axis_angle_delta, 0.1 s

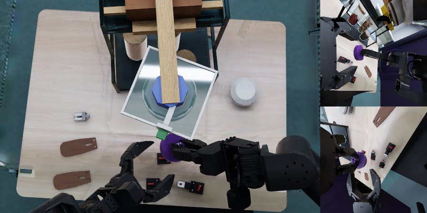R 276 8 141, 23 57 -79, -43 79 44, 24. L 248 47 134, 64 -62 -46, -77 -56 -32, 101. Camera 167 53 1206, 20 1 -98, 6 -100 0

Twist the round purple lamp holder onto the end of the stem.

right position: 0.0 0.0 0.0; gripper: 0.8
left position: 1.3 -1.1 -0.7; rotation: 0.03 -0.75 0.66 0.7; gripper: 10.0
